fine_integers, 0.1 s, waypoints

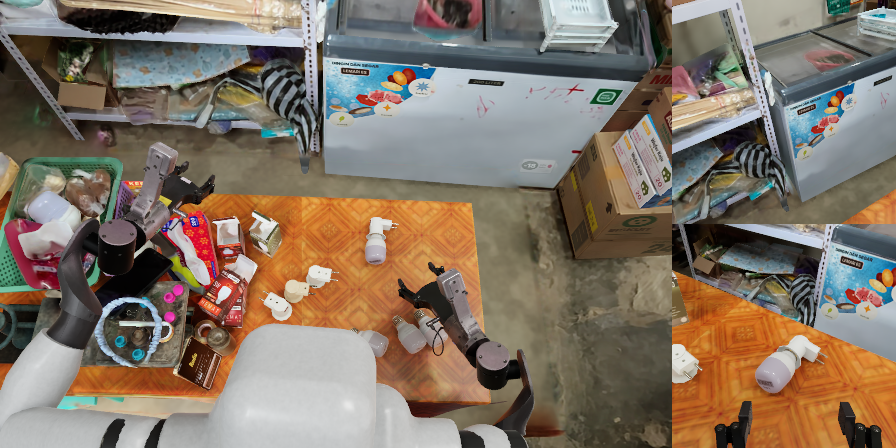R 379 -198 144, 81 46 -36, 51 -86 3, 71. L 527 269 299, 84 -31 -45, -41 -90 -15, 55. Camera -26 -31 1240, 43 1 -90, 3 -100 0
37911,-19823,14423,-23015,-6562,-15858,7060,52698,26902,29854,25071,-6619,15954,5460

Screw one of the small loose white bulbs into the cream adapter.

36520,-19633,13777,-22775,-7268,-15383,7060,54144,21993,29420,25056,-8854,15849,5437
